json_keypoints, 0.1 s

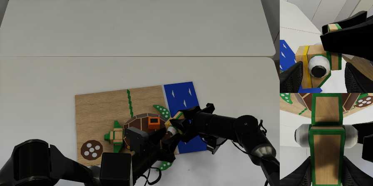R 280 -116 225, 45 71 -54, -81 58 8, 31. L 242 -92 196, 76 -64 -10, -53 -70 48, 51. Camera -239 -34 1082, 58 3 -82, 6 -100 0
{"right": {"points": [225.7, -201.3, 290.3, 300.3, -130.7, 223.4, 259.1, -101.5, 227.4]}, "left": {"points": [150.9, -15.1, 207.8, 223.1, -117.2, 212.9, 260.8, -67.6, 179.3]}}

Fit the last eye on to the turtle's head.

{"right": {"points": [245.3, -196.6, 291.6, 296.1, -121.1, 212.7, 278.4, -111.8, 212.7]}, "left": {"points": [145.0, 15.3, 216.5, 215.2, -88.3, 216.0, 253.1, -37.9, 182.4]}}
